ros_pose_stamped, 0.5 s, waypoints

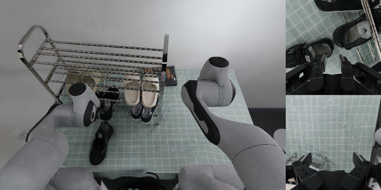R 339 -307 333, 1 0 -100, -100 0 -1, 85. L 356 213 231, 15 -3 -99, 83 -54 14, 28. Camera -84 -36 1091, 55 0 -83, -2 -100 -1
right_pose: {position: {x: 0.3392, y: -0.3074, z: 0.3325}, orientation: {x: -0.706, y: 0.708, z: -0.002, w: 0.005}}
right_gripper: {position: 0.0849}
left_pose: {position: {x: 0.3563, y: 0.2133, z: 0.2310}, orientation: {x: 0.877, y: 0.475, z: 0.058, w: 0.047}}
left_gripper: {position: 0.0282}

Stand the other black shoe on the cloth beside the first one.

left_pose: {position: {x: 0.3955, y: 0.2114, z: 0.2318}, orientation: {x: 0.841, y: 0.535, z: 0.055, w: 0.056}}
left_gripper: {position: 0.0284}
